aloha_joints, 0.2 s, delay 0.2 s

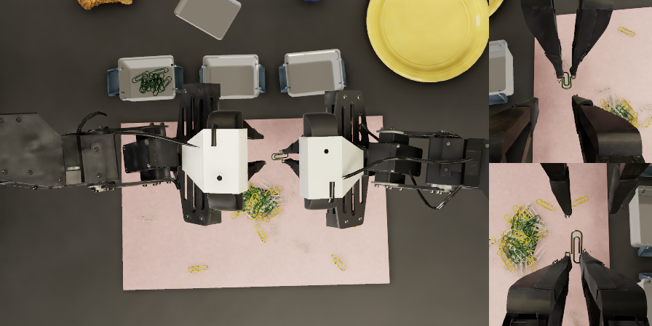R joints -7 -3 38 -2 14 -10, 59 -48 138, 9 67 -73, 99 2 14, 7. L joints 7 1 28 2 14 10, 64 -6 162, 10 -72 -68, -99 0 -14, 25. Camera 3 -3 862, 7 2 -100, 0 -100 -2
[0.114, 0.026, 0.487, 0.027, 0.249, 0.168, 0.40, -0.127, -0.060, 0.665, -0.031, 0.246, -0.183, 0.11]

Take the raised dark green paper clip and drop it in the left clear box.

[0.108, 0.068, 0.461, 0.036, 0.225, 0.153, 0.41, -0.137, -0.071, 0.658, -0.040, 0.227, -0.178, 0.04]
